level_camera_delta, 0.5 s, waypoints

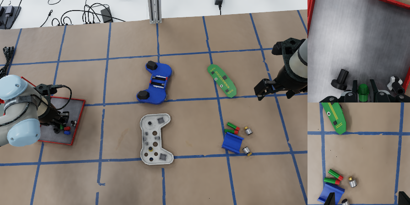R 346 630 297, 1 100 0, 100 -1 4, 87. L -426 803 278, 1 100 -2, 99 0 14, 21. Camera 823, -5 91 42, 100 6 0

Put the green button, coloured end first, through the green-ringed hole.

R500500500500500500500 L500499500500500500479
